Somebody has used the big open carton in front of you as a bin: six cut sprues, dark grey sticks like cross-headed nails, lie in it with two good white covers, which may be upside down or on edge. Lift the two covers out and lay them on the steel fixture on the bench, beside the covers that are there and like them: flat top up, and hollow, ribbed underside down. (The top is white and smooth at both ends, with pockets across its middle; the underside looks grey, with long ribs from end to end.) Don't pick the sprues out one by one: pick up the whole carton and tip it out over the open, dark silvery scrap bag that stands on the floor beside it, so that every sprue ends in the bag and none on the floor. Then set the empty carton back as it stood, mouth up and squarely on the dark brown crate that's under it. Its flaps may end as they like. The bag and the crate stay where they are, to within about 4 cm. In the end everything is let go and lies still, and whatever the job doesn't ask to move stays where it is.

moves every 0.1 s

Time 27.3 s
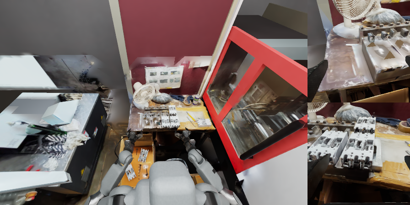C547 R565748400483531594598500518101e630756259 L464748398515529594599497485100e406758254

L505523492492500500500
L510547483485500500500
L514556478482501500500e493494503
L513558476481502501500e488490507
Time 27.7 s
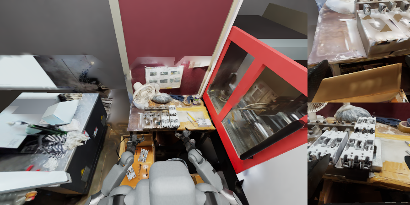C547 R565748400483531594598500518101e630756259 L468766391516548586599493485100e406757255

L509557476481503504500
L510557476480503504500
L508555476480503506500e476474531
L507555475481504507500e478473535
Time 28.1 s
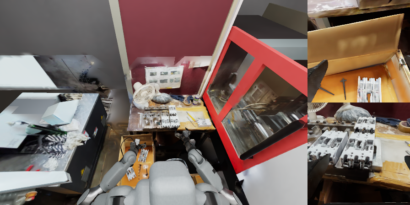C547 R565748400483531594598500518101e630756259 L472789380516571568598493483100e399750263

L506554474481504507500
L505555473480505508500
L505554474480506508500e493477546
L502554474480506509500
